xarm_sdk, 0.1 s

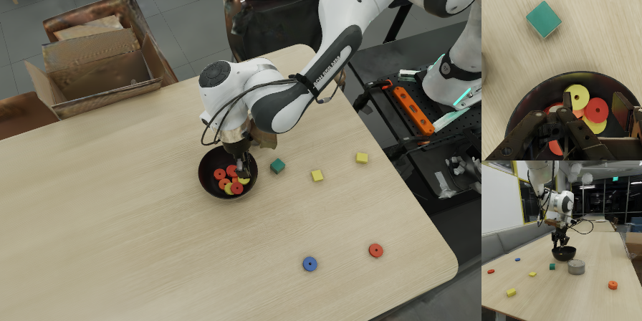R 708 105 92, -16 18 -97, 28 95 14, 44. Camera 838 505 958, -12 -44 -89, -96 29 -1
arm.set_servo_cartesian([707.6, 105.4, 92.3, 172.0, -11.6, 165.3])
arm.set_gripper_position(440)

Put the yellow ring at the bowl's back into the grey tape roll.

arm.set_servo_cartesian([713.7, 102.9, 81.6, 173.0, -11.9, 164.7])
arm.set_gripper_position(439)
